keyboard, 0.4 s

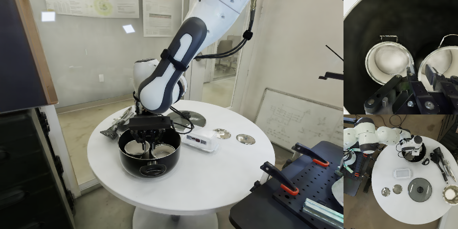R -80 439 574, 0 100 0, -99 0 -12, 26. Camera 502, 1 45 89, 100 -3 0

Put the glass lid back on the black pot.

> d1 r41 w2 q1 z47
